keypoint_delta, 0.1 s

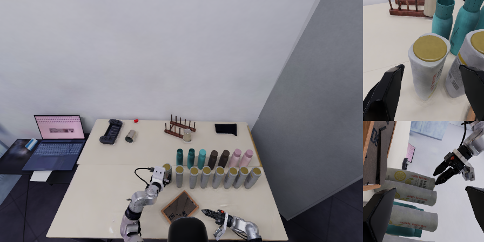R 125 891 256, -94 0 33, -9 -96 -27, 75. L -73 825 419, 26 45 85, 96 0 -29, 59. Camera 1009, 1 72 69, 100 -2 0

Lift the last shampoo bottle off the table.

R500500500501505501499496499 L506514520503501500495500502
